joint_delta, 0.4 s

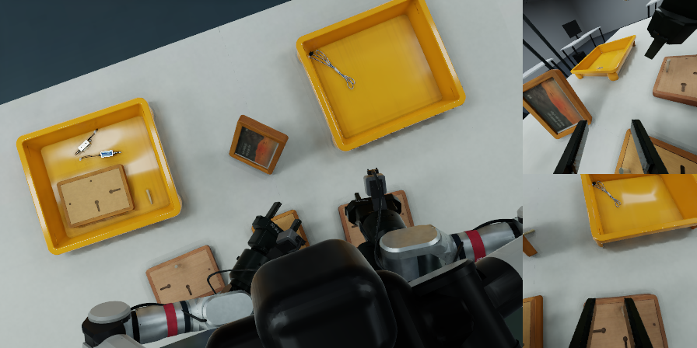R joints -17 -63 65 -145 19 86 6, 176 -230 107, 51 -10 -85, -20 -98 -1, 31. L joints -44 44 -94 -111 -67 47 13, 201 -41 103, 57 -74 -35, -81 -46 -35, 54. Camera 253 -4 1294, 5 -1 -100, -34 -94 -1

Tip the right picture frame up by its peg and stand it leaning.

R629575553565721537576501 L458440432602329399577501
